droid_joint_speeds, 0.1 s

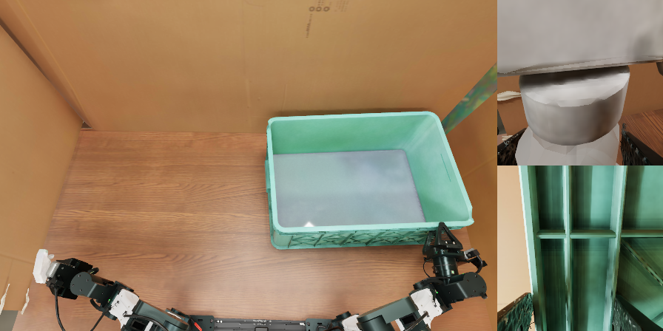R joints -67 88 39 43 -64 85, 282 -525 235, 100 -5 -4, -4 1 -100, 46. L joints 66 76 24 45 -8 0, 138 616 200, 27 95 -13, 96 -27 -1, 59. Camera 19 12 1178, 44 3 -90, 3 -100 -2

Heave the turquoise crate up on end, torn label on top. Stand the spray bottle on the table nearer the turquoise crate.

[0.01, -0.01, -0.01, -0.01, 0.01, 0.00, 1.00, 0.02, 0.01, 0.00, -0.01, 0.02, -0.01, 0.80]
